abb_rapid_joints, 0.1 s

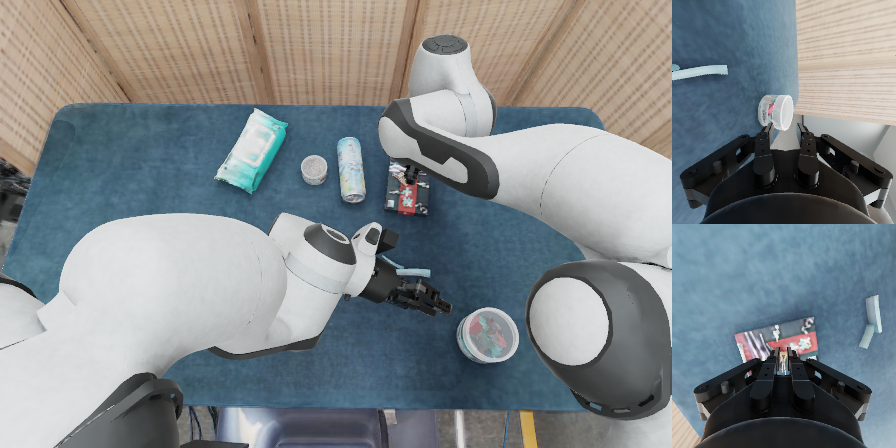R joints -18 50 33 -85 -28 117 83, 670 -171 56, -15 -3 -99, -95 28 14, 11. L joints -19 25 -15 -129 -92 124 16, 367 -202 111, -24 -89 -39, -9 -38 92, 38. Camera 217 -28 848, 38 2 -93, 7 -100 1
T_ROB_R: MoveAbsJ [-18.4,50.0,32.5,-84.9,-28.2,117.4,82.8], vmax, fine, tool0;
T_ROB_R: g_MoveTo 11.3;
T_ROB_L: MoveAbsJ [-18.9,25.3,-14.9,-129.1,-92.0,123.8,15.9], vmax, fine, tool0;
T_ROB_L: g_MoveTo 37.5;

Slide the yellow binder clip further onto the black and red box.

T_ROB_R: MoveAbsJ [-17.3,50.0,31.7,-84.0,-29.9,115.8,84.5], vmax, fine, tool0;
T_ROB_R: g_MoveTo 0.0;
T_ROB_L: MoveAbsJ [-19.4,24.4,-14.8,-129.7,-91.7,125.6,15.9], vmax, fine, tool0;
